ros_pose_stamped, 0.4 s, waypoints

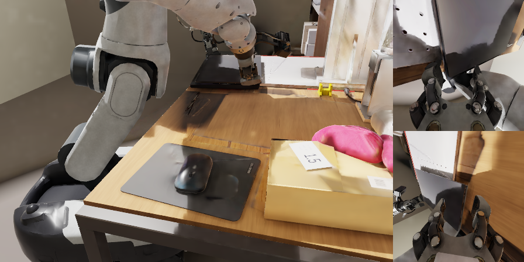R 311 -173 67, 35 56 -75, -10 -77 -63, 64. L 228 169 50, 11 -61 -79, -23 -79 57, 68. Camera 96 -1024 325, 4 89 -46, 100 -6 -4
right_pose: {position: {x: 0.3111, y: -0.1734, z: 0.0675}, orientation: {x: -0.929, y: 0.105, z: -0.155, w: 0.320}}
right_gripper: {position: 0.0642}
left_pose: {position: {x: 0.2278, y: 0.1686, z: 0.0496}, orientation: {x: 0.941, y: -0.092, z: 0.090, w: 0.313}}
left_gripper: {position: 0.0683}

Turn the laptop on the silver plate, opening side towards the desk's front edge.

right_pose: {position: {x: 0.2997, y: -0.1654, z: 0.0635}, orientation: {x: -0.933, y: 0.121, z: -0.155, w: 0.301}}
right_gripper: {position: 0.0651}
left_pose: {position: {x: 0.2206, y: 0.1595, z: 0.0524}, orientation: {x: 0.939, y: -0.085, z: 0.087, w: 0.321}}
left_gripper: {position: 0.0668}
